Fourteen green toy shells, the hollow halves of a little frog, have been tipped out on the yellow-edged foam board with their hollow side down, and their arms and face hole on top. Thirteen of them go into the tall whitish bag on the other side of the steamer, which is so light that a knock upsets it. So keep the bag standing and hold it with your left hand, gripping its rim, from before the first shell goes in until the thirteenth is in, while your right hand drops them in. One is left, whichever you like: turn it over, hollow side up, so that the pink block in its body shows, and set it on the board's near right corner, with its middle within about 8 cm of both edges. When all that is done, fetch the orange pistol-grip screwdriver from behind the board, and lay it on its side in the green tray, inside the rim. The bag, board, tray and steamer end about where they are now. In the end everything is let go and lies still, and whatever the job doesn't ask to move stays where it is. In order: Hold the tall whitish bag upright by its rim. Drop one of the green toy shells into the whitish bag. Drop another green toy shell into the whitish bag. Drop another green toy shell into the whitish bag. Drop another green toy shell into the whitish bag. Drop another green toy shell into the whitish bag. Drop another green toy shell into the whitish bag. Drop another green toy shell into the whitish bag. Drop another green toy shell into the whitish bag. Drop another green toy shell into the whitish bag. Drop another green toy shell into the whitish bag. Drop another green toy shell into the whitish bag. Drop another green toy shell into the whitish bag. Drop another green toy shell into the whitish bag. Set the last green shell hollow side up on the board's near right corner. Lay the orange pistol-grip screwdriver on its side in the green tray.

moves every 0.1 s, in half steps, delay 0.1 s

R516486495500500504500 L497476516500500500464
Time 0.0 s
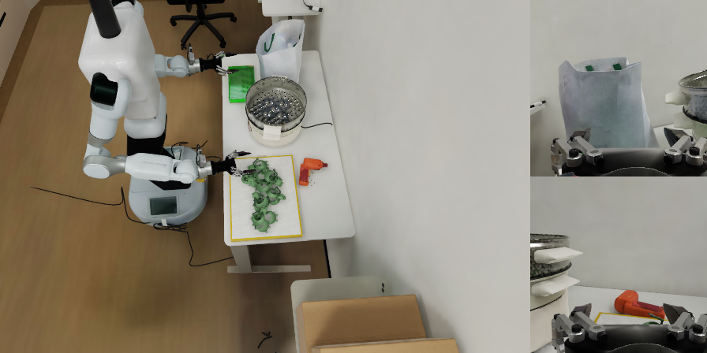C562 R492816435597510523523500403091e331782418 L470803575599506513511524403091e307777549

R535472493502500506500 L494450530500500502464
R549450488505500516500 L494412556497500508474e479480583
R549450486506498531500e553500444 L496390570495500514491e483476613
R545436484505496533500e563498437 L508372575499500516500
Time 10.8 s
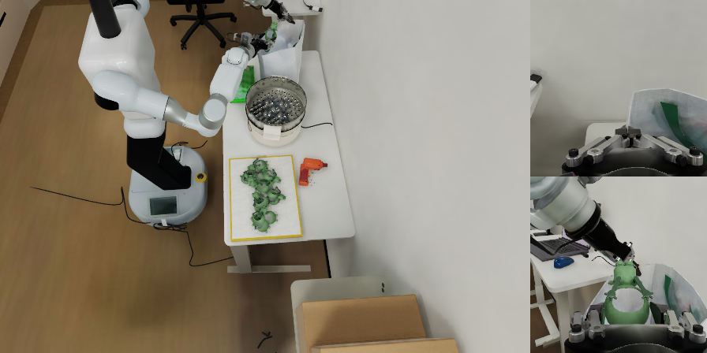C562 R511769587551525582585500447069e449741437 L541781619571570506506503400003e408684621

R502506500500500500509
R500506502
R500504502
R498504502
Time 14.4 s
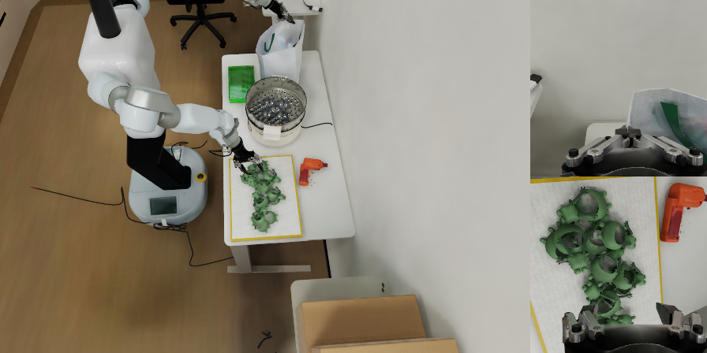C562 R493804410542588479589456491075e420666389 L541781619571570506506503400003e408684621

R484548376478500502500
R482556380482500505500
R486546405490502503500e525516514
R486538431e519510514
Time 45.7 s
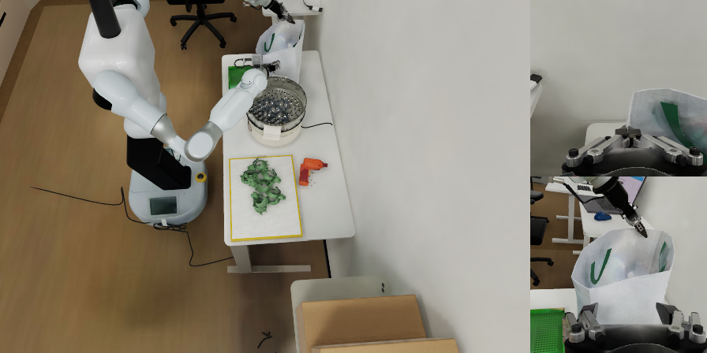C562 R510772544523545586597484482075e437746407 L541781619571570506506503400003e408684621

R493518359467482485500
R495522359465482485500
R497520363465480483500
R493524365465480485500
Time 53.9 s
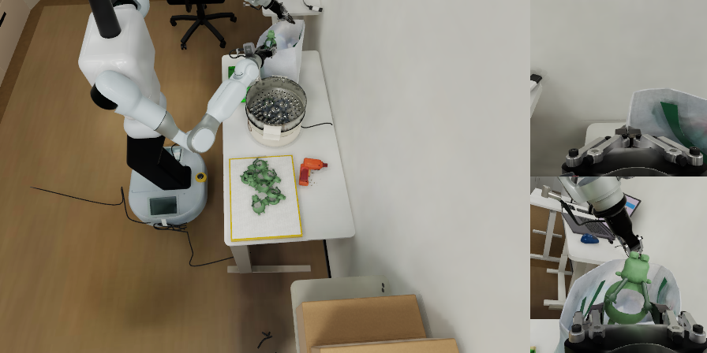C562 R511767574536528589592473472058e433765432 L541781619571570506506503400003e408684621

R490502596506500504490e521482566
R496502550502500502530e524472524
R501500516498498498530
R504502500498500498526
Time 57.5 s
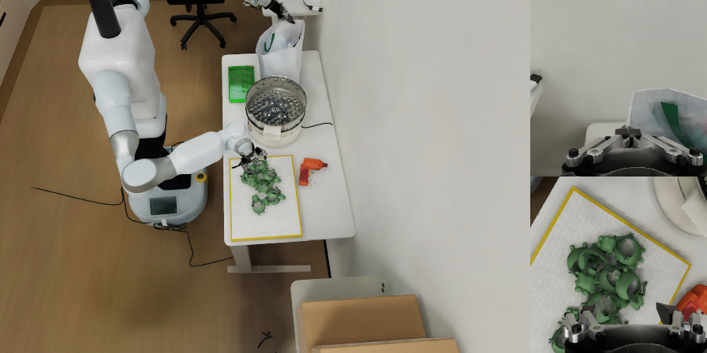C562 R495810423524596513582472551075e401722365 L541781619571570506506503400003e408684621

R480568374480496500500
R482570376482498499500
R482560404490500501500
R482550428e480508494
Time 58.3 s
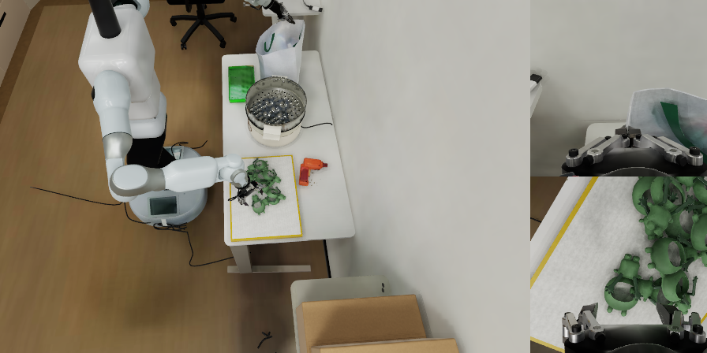C562 R491828393525597500580479557075e393721362 L541781619572570506506503400003e408684621

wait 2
R500508496504514500500
R500514494508526501500
R500522496512542501500
R502526498516554499500
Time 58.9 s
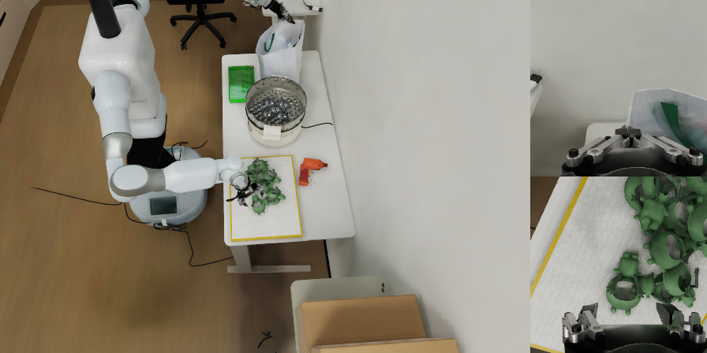C562 R492830391525597500589477539075e393722363 L541781619572570506506503400003e408684621

R506536500516552499500
R508544501514548501500
R510552505508526501500
R511554507
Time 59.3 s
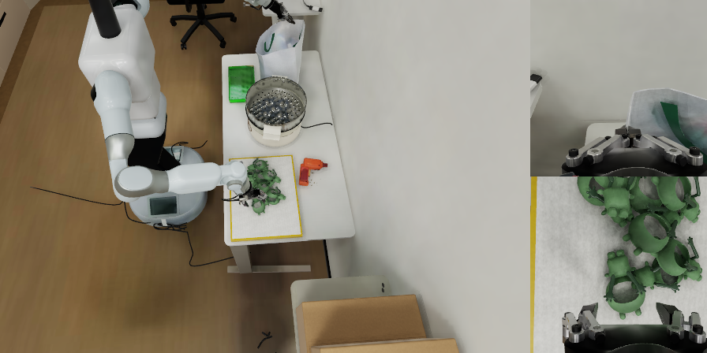C562 R494836390526597501596474508075e395725364 L541781619572570506506503400003e408684621

R505546506
R504534506
R504518504500498502460
R502510504500500502460
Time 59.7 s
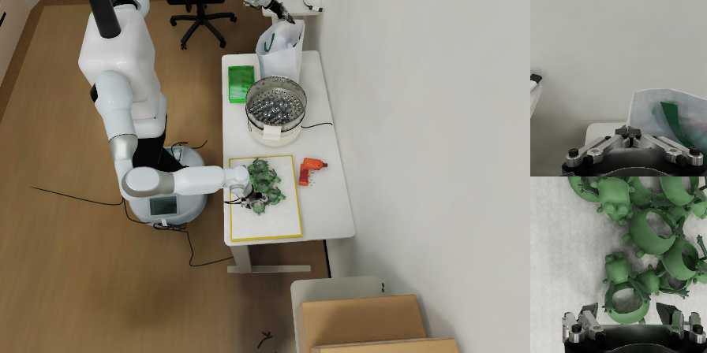C562 R495844391526597501596474507070e398729366 L541781619572570506506503400003e408684621

R500504504500500500460
R500502504500500500460
R492488503500500500460
R482474503500500500460
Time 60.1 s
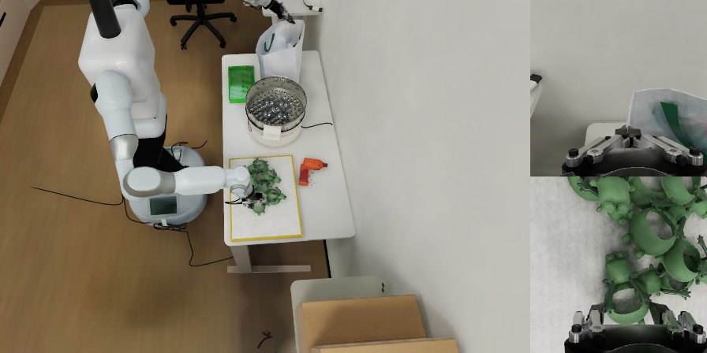C562 R495844391525597501596474508058e397728365 L541781619572570506506503400003e408684621

R476450502
R476430500
R487414507
R495406510
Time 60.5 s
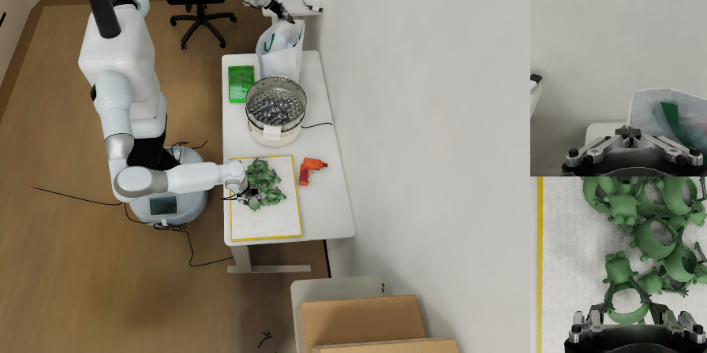C562 R490834392525597501597475508058e393724363 L541781619572570506506503400003e408684621

R505418514
R511432513
R507462509e494502500
R508484505e496506500
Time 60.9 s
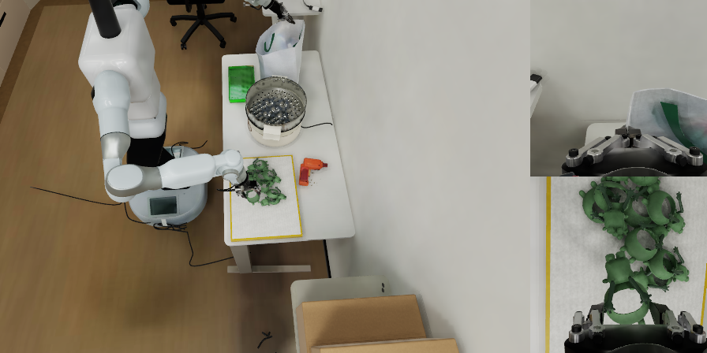C562 R491819394526597501596474508058e390720362 L541781619572570506506503400003e408684621

R496502502
R496504504
hold
hold
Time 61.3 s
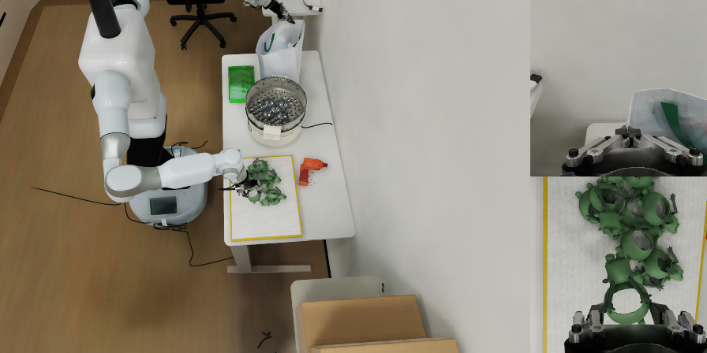C562 R491819394526597501596474507058e390721362 L541781619572570506506503400003e408684621

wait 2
R504480528
R506462555502500500490
R519440594510500499490
R521432612516504499490
R524430626522504500490
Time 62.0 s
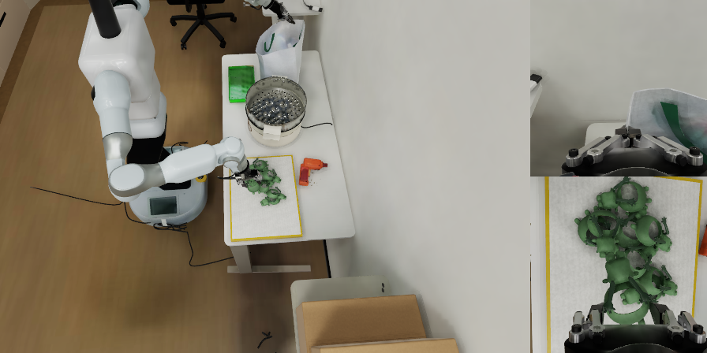C562 R491812406524597504597476504058e394722363 L541781619572570506506503400003e408684621

R522434630524504500490
R524438630524504500490
R521442632526504500490
R519446632528506500490
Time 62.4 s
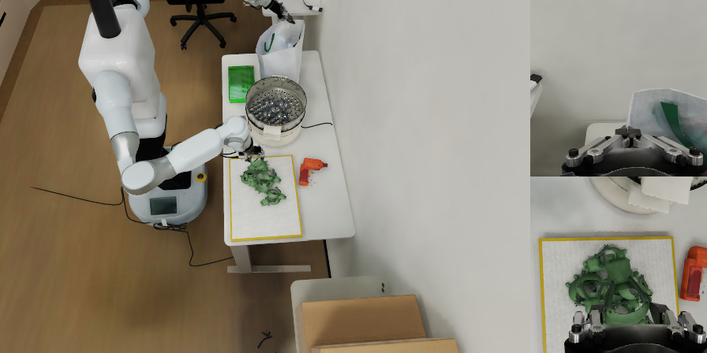C562 R495799435523595521597478494058e403726367 L541781619572570506506503400003e408684621

R517448632530506502490
R519452632532508503490
R522454630532508503490
R520458624530510502490
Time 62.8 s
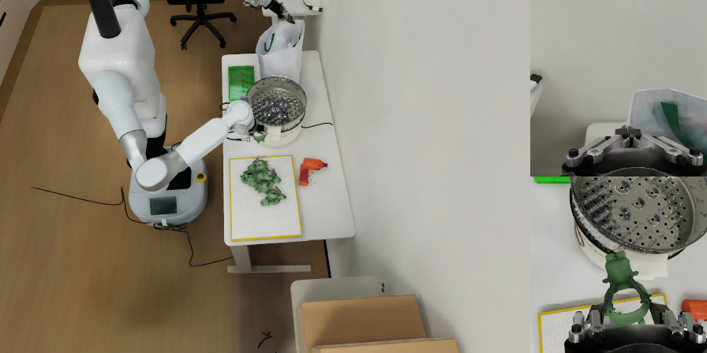C562 R496791459522589539597483485058e411728372 L541781619572570506506503400003e408684621

R527450615528512500490e549424518
R529448613528510500490
R522458620530508500490
R516468628532510503490
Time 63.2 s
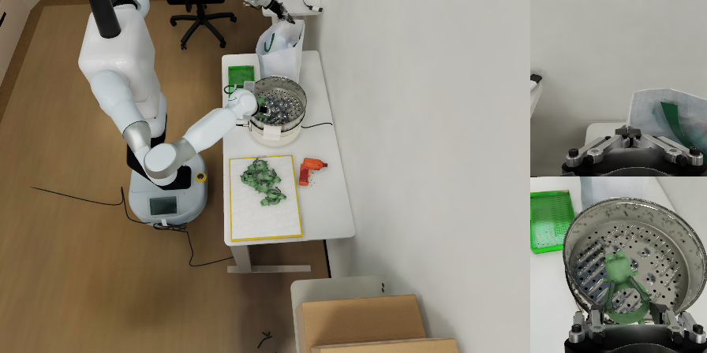C562 R501782484524579556596490474058e420718376 L541781619572570506506503400003e408684621

R512474629534510505490
R510476631534508507490e543528544
R512476631534508507490e544526550
R514478632530508504490
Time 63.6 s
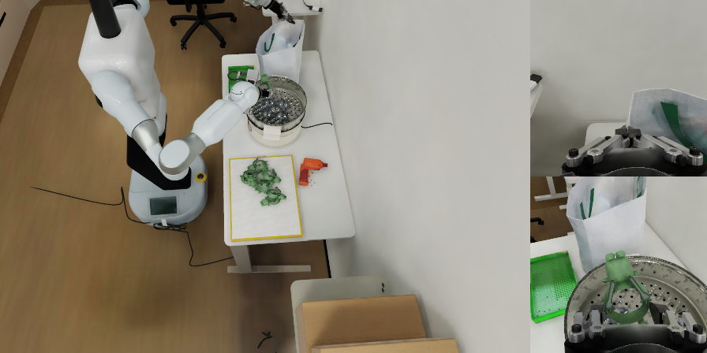C562 R504775509527564572594500465058e428725384 L541781619572570506506503400003e408684621

R511478633530508502490
R507482637532506505490
R507484639530506506490e542540576
R511486639528508506490e543536586
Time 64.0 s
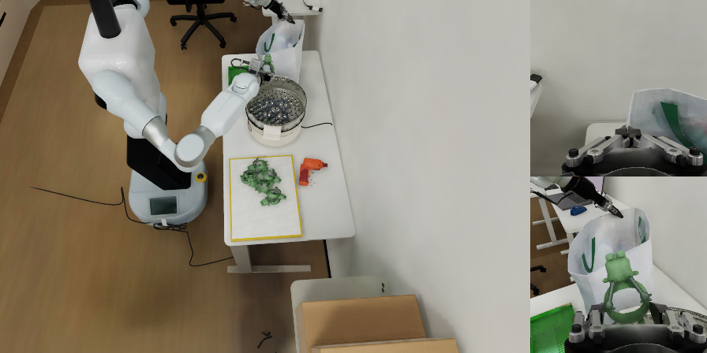C562 R508770538531546583590512459058e437735398 L541781619572570506506503400003e408684621

R509486639526506504490
R507490641524506504490
R509492643524506504490
R507494643522504504490
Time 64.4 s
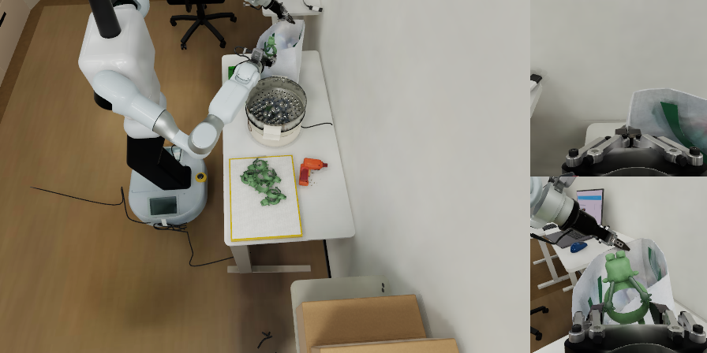C562 R511767565535532588588521457058e443742417 L541781619572570506506503400003e408684621

R507500639518504503490
R505500611510502503490
R501500584
R505500543500500498531
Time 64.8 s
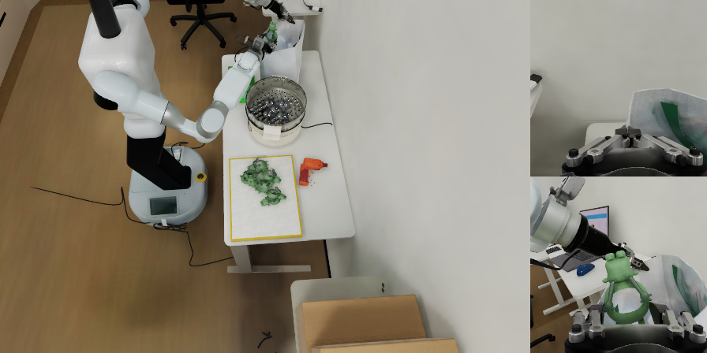C562 R512768587536526590587527457058e446747434 L541781619572570506506503400003e408684621

R505500516500500498531
R506500500500500500526
R506500498500502500509
R506498498
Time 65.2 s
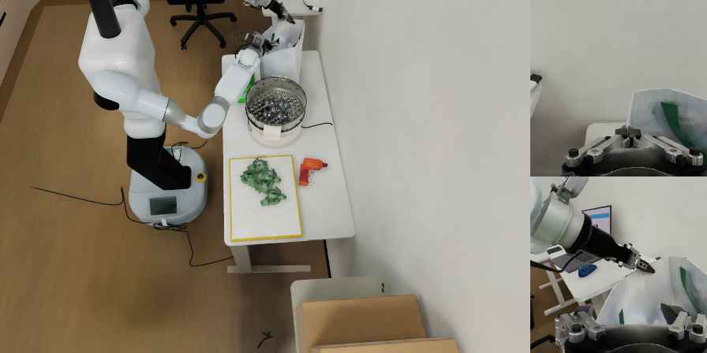C562 R512768589536526590587526458086e447747438 L541781619572570506506503400003e408684621

hold
hold
hold
R498490474500500500481
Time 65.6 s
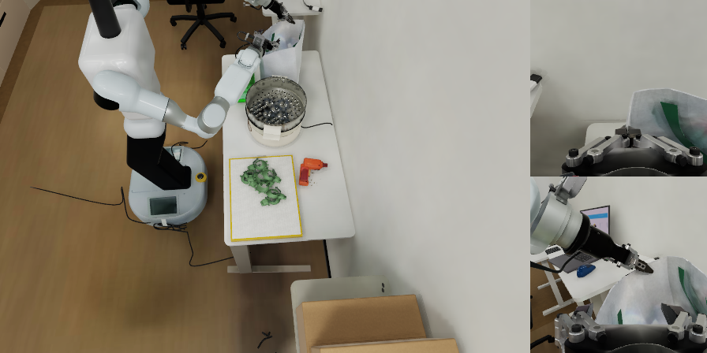C562 R513768589536526589587526457087e446747437 L541781619572570506506503400003e408684621

R496480448500502500481
R494480405496510504486
R488484381489516507500
R483490368487522509500
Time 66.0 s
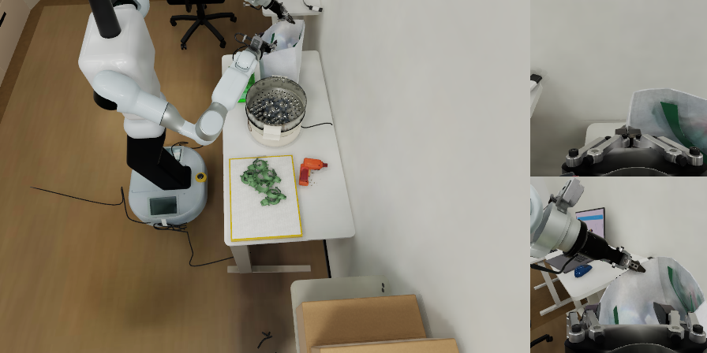C562 R511764577539528587584527453068e445747427 L541781619572570506506503400003e408684622

R483492364487524511500
R477500366485526513500
R481504364483528513500
R476510370481530515500
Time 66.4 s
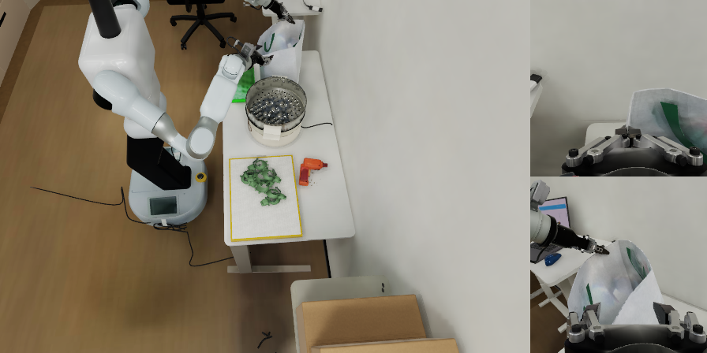C562 R507764551551541575571528436068e439746409 L541781619572570506506503400003e408684622

R478512370481532515500e477464434
R476514378481530516500e483454440
R482518372479532514500
R482520376479534514500
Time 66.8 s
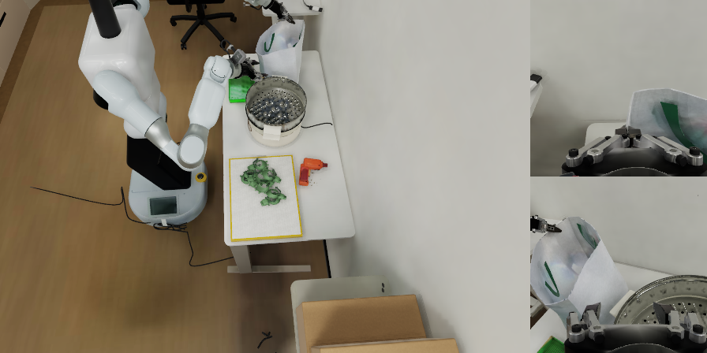C562 R502768524560558555551526418068e434741398 L541781619572570506506503400003e408684622

R480526380479534516500
R481528384479534516500e492464469
R481532384479534514500e492460471
R483540384479532514500
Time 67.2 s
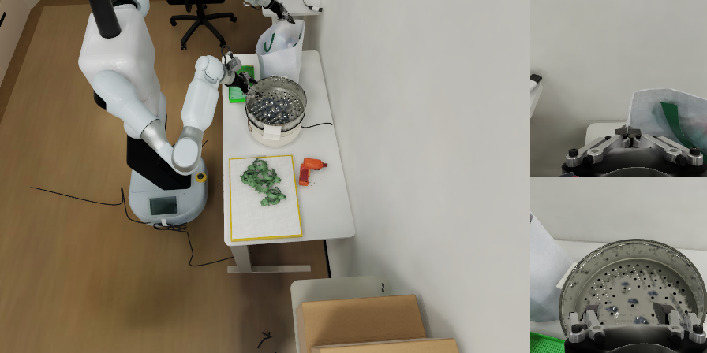C562 R498774499562572529525517405068e432736392 L541781619572570506506503400003e408684622

R481548386479532516500
R481558388479534516500
R481564392481532516500e496458480
R480578396481530516500e500440478
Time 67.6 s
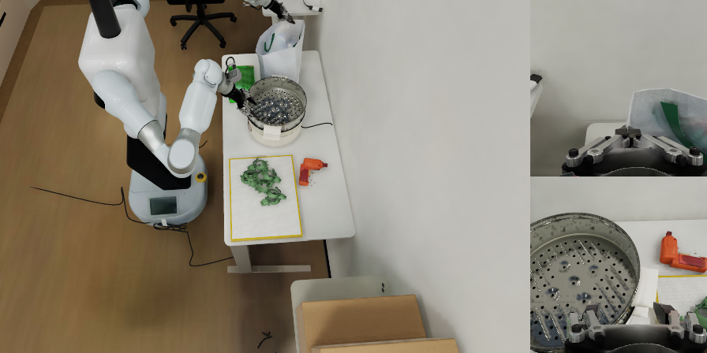C562 R492787475555583501498503400068e430732388 L541781619572570506506503400003e408684622

R491574391479530512500
R490586403481528513500
R487600415483526515500e506492502
R490610431485522513500e513504515
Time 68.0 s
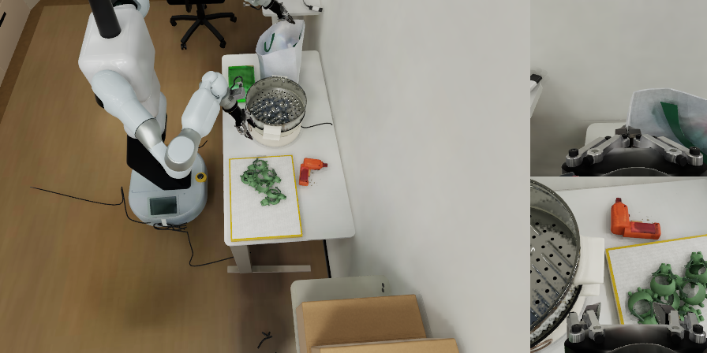C562 R489802457547587483480491402068e430726386 L541781619572570506506503400003e408684622

R492612449485518511500
R492594471491510507500
R491576489496504504500
R495540494e509498509
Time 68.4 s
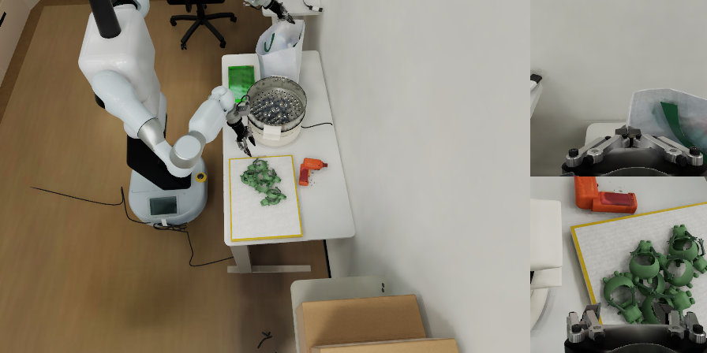C562 R488821448540587472470483406068e432729389 L541781619572570506506503400003e408684622

R496518498e508488505
R504498498
hold
hold
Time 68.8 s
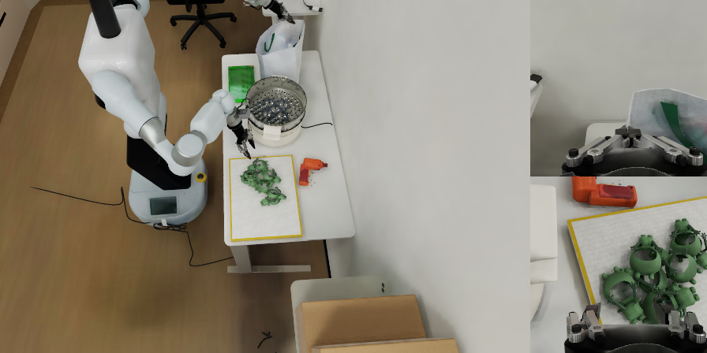C562 R487825448539587471470482406068e433729390 L541781619572570506506503400003e408684622

hold
R523496486500508504500
R544494473498518506500
R574500454493536509500
R583514444493548515500e553484566
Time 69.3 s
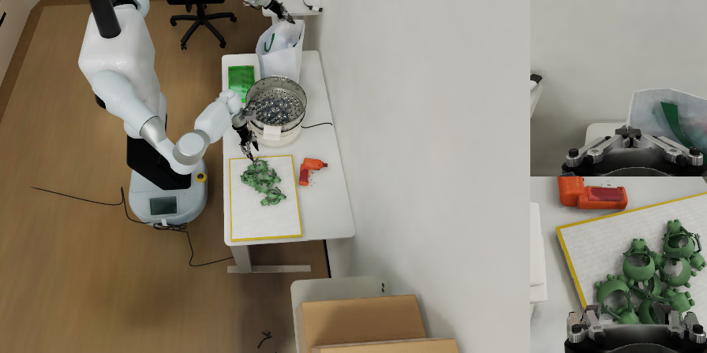C562 R492825444532588466461479410068e435728392 L541781619572570506506503400003e408684622

R573542444493546513500e549494568
R559560445491536509500
R525568460495520508500
R508562473498506504500
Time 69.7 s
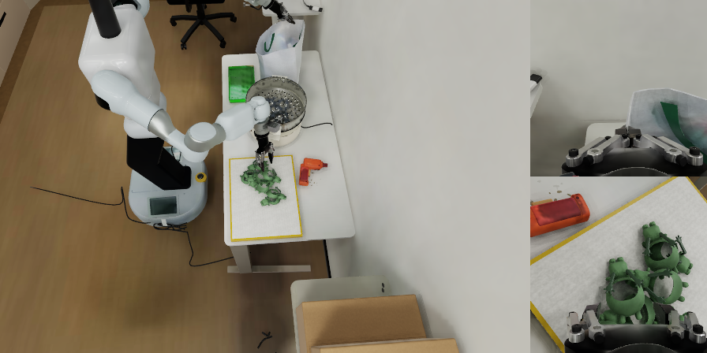C562 R504833432513589456440471425068e442729403 L541781619572570506506503400003e408684622

R499546484
R497534486
R499518492500498502460
R498508496500500502460
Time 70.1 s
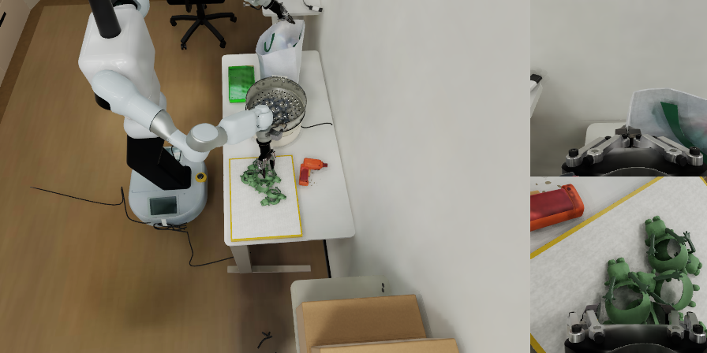C562 R505842429511589455439470426058e442733405 L541781619572570506506503400003e408684622

R500502498500500500460
R498502500500500500460e504490500
R506488500500500500460e506484502
R514474501
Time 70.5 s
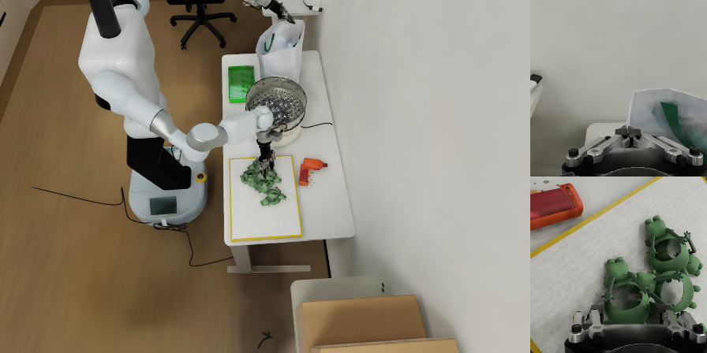C562 R505842428511589455439470426058e443732405 L541781619572570506506503400003e408684622

R520448504
R522430504
R510414503
R496408498
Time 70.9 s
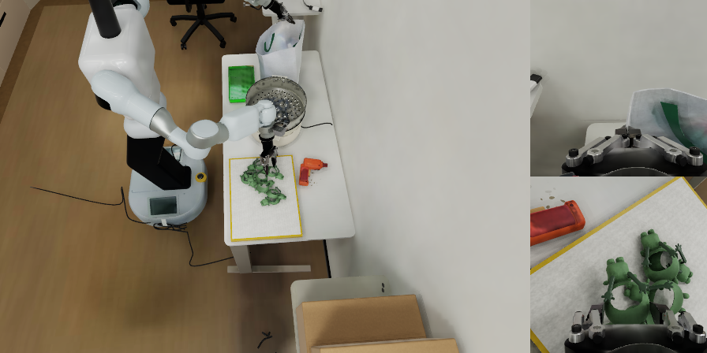C562 R508829429511588454439469427058e443726404 L541781619572570506506503400003e408684622

R486422497
R484438495
R488468495
R498486494
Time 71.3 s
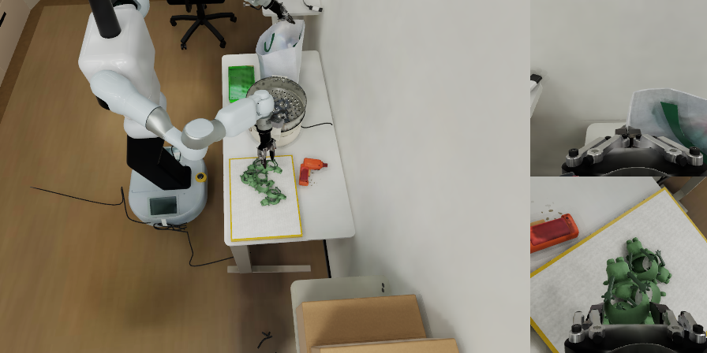C562 R505818429511589455440470426058e442721400 L541781619572570506506503400003e408684622

R496498496
hold
hold
hold
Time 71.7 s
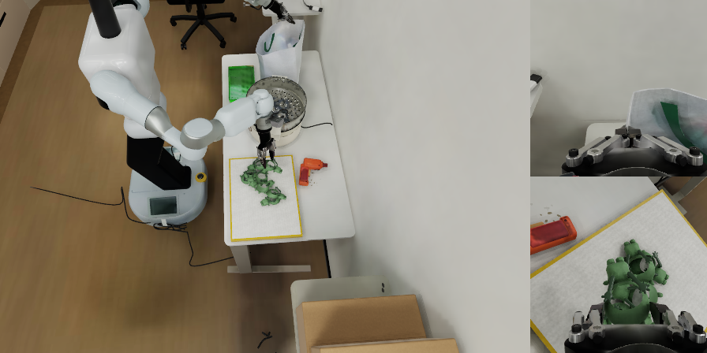C562 R505817428511589455439470426058e442718399 L541781619572570506506503400003e408684622

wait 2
R501470516502498498490
R502440530502496498490
R513410559507484491490
R517398584509476485490
R512408603514470481490
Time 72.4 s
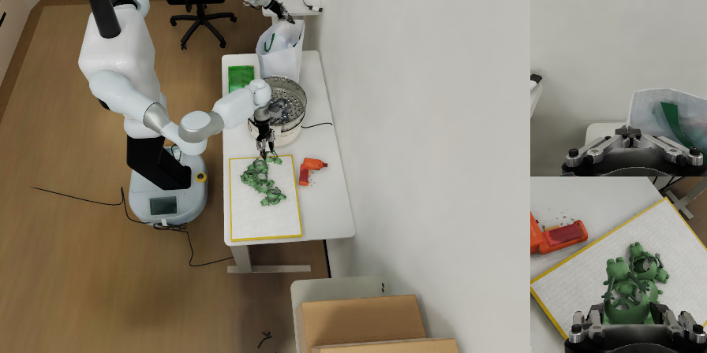C562 R505805437516590459443474422058e443710399 L541781619572570506506503400003e408684622

R511416607518468479490
R509428613520464480490
R511434613518462479490
R507444615518460477490
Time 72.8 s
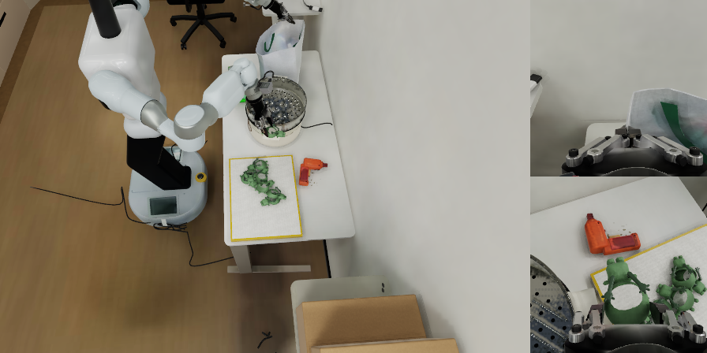C562 R508790459537590476461491408058e442704398 L541781619572570506506503400003e408684622

R506448619520458476490
R504456619520458478490
R505458617520458478490
R503464617522456476490
